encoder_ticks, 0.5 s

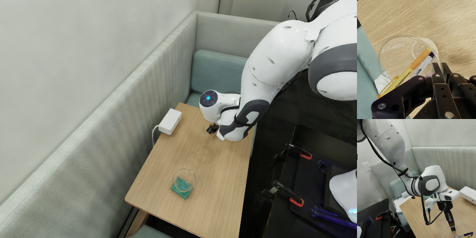R joints 20 53 -25 -118 -19 160 39, 496 -130 62, -14 -44 -89, 28 84 -47, 7. Camera 392 491 801, 32 -57 -76, -84 -54 5
2277,2653,1764,709,1837,3863,2488,7

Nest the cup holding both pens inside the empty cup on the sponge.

2272,2592,1743,655,1817,3867,2455,7
